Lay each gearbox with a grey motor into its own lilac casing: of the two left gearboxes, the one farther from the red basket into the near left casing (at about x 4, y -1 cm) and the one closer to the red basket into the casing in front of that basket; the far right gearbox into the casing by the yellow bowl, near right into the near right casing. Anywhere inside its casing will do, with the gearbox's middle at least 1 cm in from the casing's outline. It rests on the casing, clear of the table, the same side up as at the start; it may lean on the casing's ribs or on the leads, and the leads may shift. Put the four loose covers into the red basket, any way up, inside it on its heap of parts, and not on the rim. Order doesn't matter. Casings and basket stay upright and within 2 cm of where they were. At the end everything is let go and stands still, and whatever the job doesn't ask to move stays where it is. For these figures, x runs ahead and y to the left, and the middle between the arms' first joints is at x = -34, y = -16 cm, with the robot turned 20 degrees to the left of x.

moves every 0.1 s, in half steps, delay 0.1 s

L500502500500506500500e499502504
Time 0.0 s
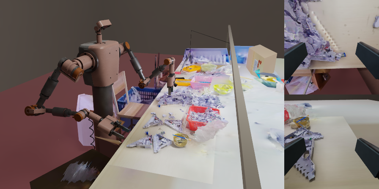C521 R476696594588536468465501406078e329672635 L564696783500600501467501405078e509676810

R501502496 L495506498501518497500e497504514
R501502496 L490514495502536495500e491508527
L483522495502554495500e486510539
L474528492503566497500e483510548
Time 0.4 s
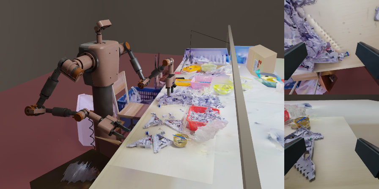C521 R476696594588535468465501406078e329672635 L562699782503600501444502417078e507677815

L462534490504574499500e482510555
L451540488504580499500e479508561
L442542487503580501500e477508561
L436540487501578504500e478504557
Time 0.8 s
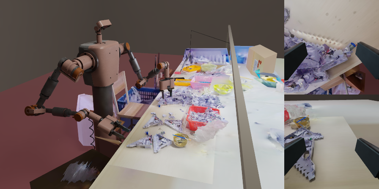C521 R476696594588535468465501406078e329672635 L554706779505600501410505456078e504679825

L433538490502572506500e480502550
L436532493500560506500e483500542
L449524495500544506500e488500532
L469514496499526504500e494498519
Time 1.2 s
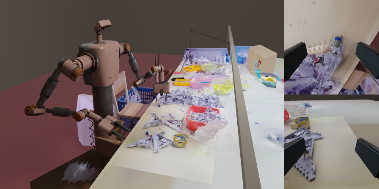C521 R476696594588535468465501406078e329672635 L541713777501600500400501505078e500680835

L487504498501510502500e498500507
hold
hold
hold
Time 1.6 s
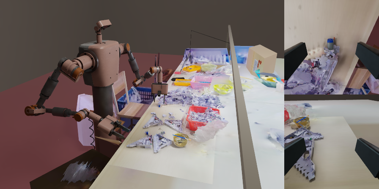C521 R476696594588535468465501406078e329672635 L538715777500600500401500514078e499680837

hold
L502504499500500500460
L501510497500500500460
L501512497500500500469
L501512497500502500485
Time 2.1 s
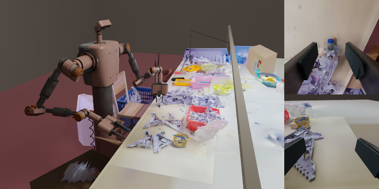C521 R476696594588535468465501406078e329672635 L538716777500600500401500513038e499680837

L501510497500502500494
L501510497
L502516499
L501520497500502500500
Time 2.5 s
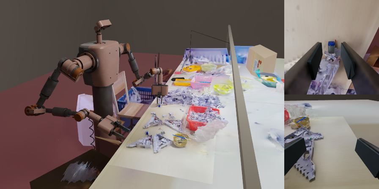C521 R476696594588535468465501406078e329672635 L539718776500600499401500514029e499680837

L500518500
L500514500
L500512500
L501510502
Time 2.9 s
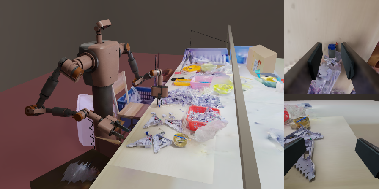C521 R476696594588535468465501406078e329672635 L539722775500600499401500515028e497680838

L501510502
L500512500
L500512500
L498512501
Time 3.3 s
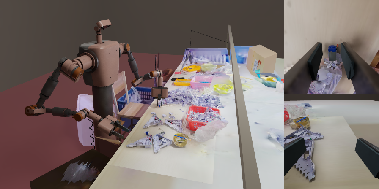C521 R476696594588535468465501406078e329672635 L539724776500600499401500515028e497681839

L500510500
L501510502
L501506502500500500478
L500502500500500500478e494506494
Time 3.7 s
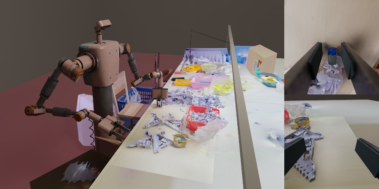C521 R476696594588535468465501406078e329672635 L539726776500600499401500515011e496681839

L500500500500500500494e494506494
hold
hold
hold
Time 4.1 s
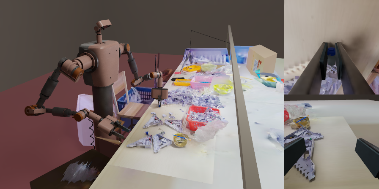C521 R476696594588535468465501406078e329672635 L539726776500600499401500516011e495681838

L489500493
L480498486
L477496483
L477496483
L477496483
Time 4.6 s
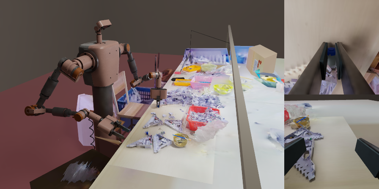C521 R476696594588535468465501406078e329672635 L536726774500600500401500515011e494683837

L479496484
L488478490
L497460497
L501444496500506500490
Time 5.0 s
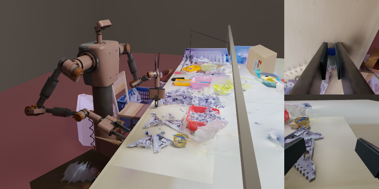C521 R476696594588535468465501406078e329672635 L532723772500600500401500515011e494683834

L501436491499514498490
L499442485499524498490
L498452482500532500490
L500474487500520500490
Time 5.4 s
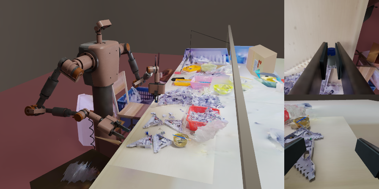C521 R476696594588535468465501406078e329672635 L531711770500600500404500528011e500681831

L501492496
hold
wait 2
L500502487e501502491
L498512454497498503490e505504466
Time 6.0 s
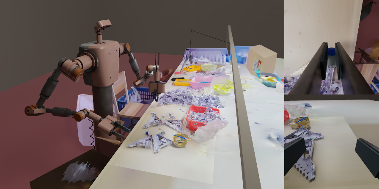C521 R476696594588535468465501406078e329672635 L531709768500600500406500534011e503680828

L493522411496496508490e507506431
L487526371496498508490e512502398
L480526339498500507490e515494376
L472520323e513484359
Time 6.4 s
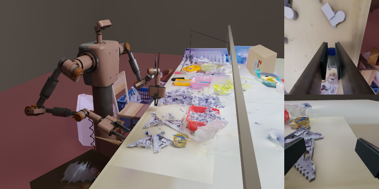C521 R476696594588535468465501406078e329672635 L529714748495600498405496531011e504680814

L464510319e507472355
L458498326501504497490e502462359
L461490344502504495490e499454368
L465484368502504493490e494454389
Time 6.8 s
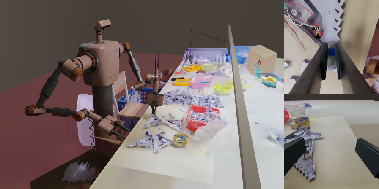C521 R476696594588535468465501406078e329672635 L522716712495600499405496532011e505675786

L471484402502504493490e493460415
L483488442500502494490e495474451
L494494477e497490480
L498498494
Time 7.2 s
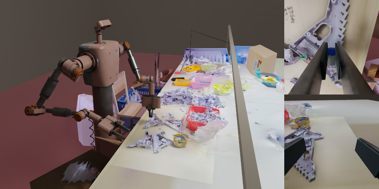C521 R476696594588535468465501406078e329672635 L517713694499600499406500534011e504668770

hold
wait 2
L501512497
L502524495
L502528493
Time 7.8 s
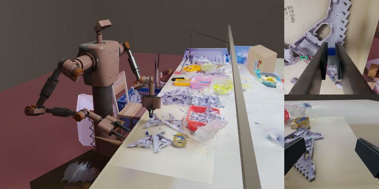C521 R476696594588535468465501406078e329672635 L518715693500600499406500533011e504668770

L501520496
L499520498
L499526498e506498506
L500522500e508498504
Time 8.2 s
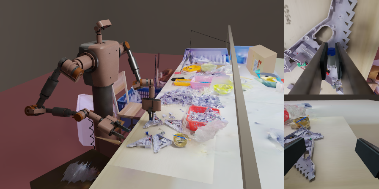C521 R476696594588535468465501406078e329672635 L517720692500600499406500534011e504668770

L501514502
L500504500502500499514
L500502500500500500512
hold
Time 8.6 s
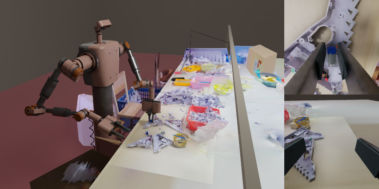C521 R476696594588535468465501406078e329672635 L517722692500600500406500533021e504668771

hold
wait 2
L500476500
L501452502
L501436504494492502505
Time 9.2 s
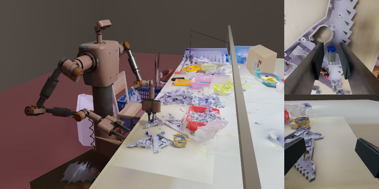C521 R476696594588535468465501406078e329672635 L517719693500600500406500534023e505668771

L503426508486482503505
L507434512480476503500
L507448521480474503500e514514546
L505474515488486502500e516506532
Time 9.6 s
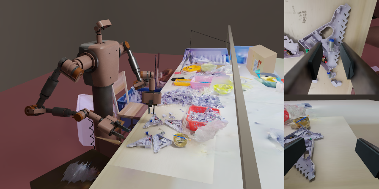C521 R476696594588535468465501406078e329672635 L518704695498599487401501517027e506669774

L502494506
hold
hold
hold
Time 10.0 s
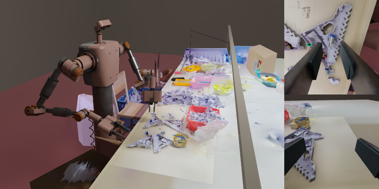C521 R476696594588535468465501406078e329672635 L519704697499599487401501516027e507670779

L505510519498496501500e497512522
L519532565493490505500e494538577
L530548619488484507500e485558635
L534550652488482502500e476558668
L526538648491484499500e473542661
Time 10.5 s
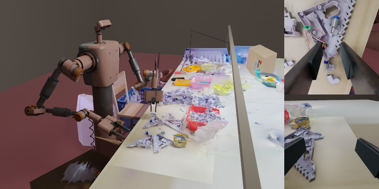C521 R476696594588535468465501406078e329672635 L523709712497598479400499508027e506677794

L512522604496490499500e476522611
L507508549e490508548
L502502510
hold
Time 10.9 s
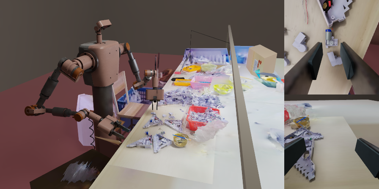C521 R476696594588535468465501406078e329672635 L526713730499597477400500502027e502682814

hold
hold
L499510498500500500516
L499522496500502500516
L499526496
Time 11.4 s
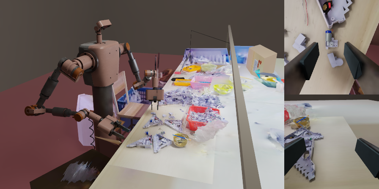C521 R476696594588535468465501406078e329672635 L526715729499597476400500502043e501682814

L501528496500502500500
L500528494
L499528496500502500500
L497528499
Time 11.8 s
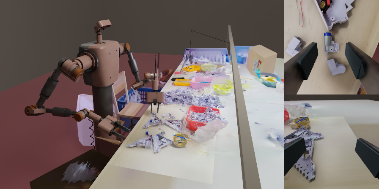C521 R476696594588535468465501406078e329672635 L526720728499597475400500504043e500683815

L498528501
L500526500
L500518500
L500512500
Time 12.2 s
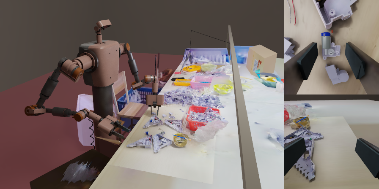C521 R476696594588535468465501406078e329672635 L526725727499597475400500504043e498684816

L501506502500500500477
L499502503500500500477
L500500500500500500492
L500500500500500500492
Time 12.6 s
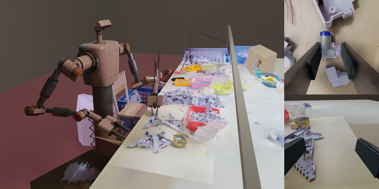C521 R476696594588535468465501406078e329672635 L526726728499597475400500504030e498684817

L500500500500500500492
L500478500
L500454500
L504436494500490500490
L505426492500482500490
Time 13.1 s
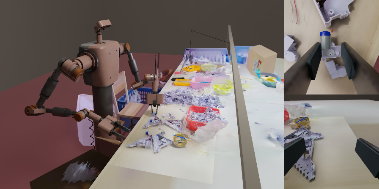C521 R476696594588535468465501406078e329672635 L526719728499597476400500501030e500683814

L509434484499474498490
L513444478497468499490
L508470487498482501490
L502490495
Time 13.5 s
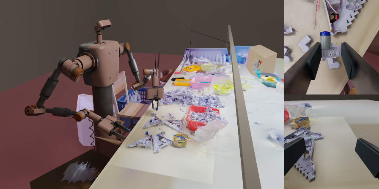C521 R476696594588535468465501406078e329672635 L527709725503597476401500484030e501682807

hold
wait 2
L504502494e503498497
L513506478500498500490e510494486
L526510459500494500490e517486470
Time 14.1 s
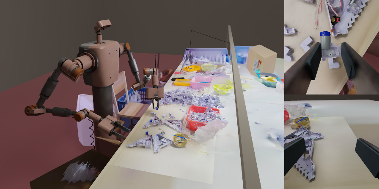C521 R476696594588535468465501406078e329672635 L528708724504597476401500483030e502681805

L537512438501490502490e524480455
L547512424501488502490e528472443
L552514415500486500490e533464437
L557514409501484502490e535456432
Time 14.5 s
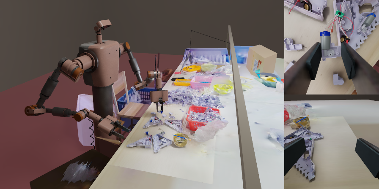C521 R476696594588535468465501406078e329672635 L537711711505597477403499475030e507677796

L560512408501482502490e533450426
L561510410500482500490e531446427
L557508418502484499490e528442430
L554506425502484499490e524440432
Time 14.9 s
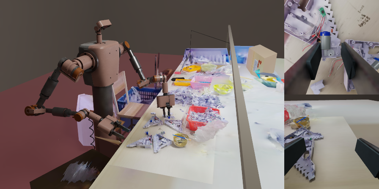C521 R476696594588535468465501406078e329672635 L549714692507597477407498462030e513667782

L549500436501484497490e519444440
L542498446501486497490e513448448
L534500460501488497490e510456458
L526496472499492498490e506466470
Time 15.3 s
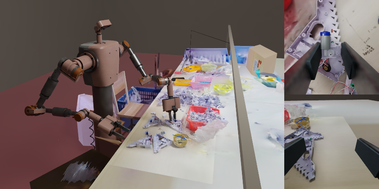C521 R476696594588535468465501406078e329672635 L559714680511597479412499452030e517656770

L515496484e504480482
L506498494e501490491
hold
hold
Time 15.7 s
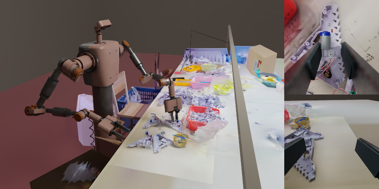C521 R476696594588535468465501406078e329672635 L561714677512597479413500450030e518652766

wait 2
L499512498
L501524496
L501524496
L499526498e513488506
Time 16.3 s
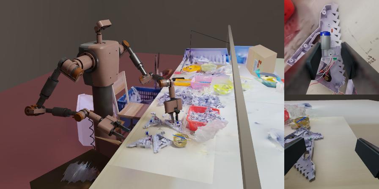C521 R476696594588535468465501406078e329672635 L562717676512597479413499450030e518652766

L500528500e515490507
L501524502
L501516502
L498512501
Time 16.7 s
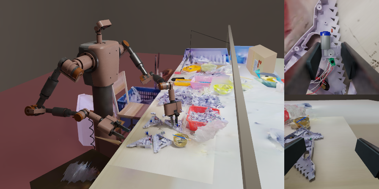C521 R476696594588535468465501406078e329672635 L561721675511597478413499450030e519651766

L500506500500498500514
L501502502502498499509
hold
hold
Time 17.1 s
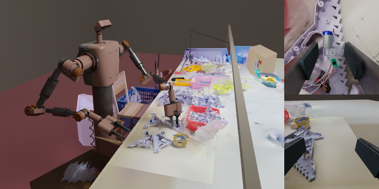C521 R476696594588535468465501406078e329672635 L562722676512597479414500449039e518651766

hold
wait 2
L500472500
L501444502
L502432510501488504519e523472504
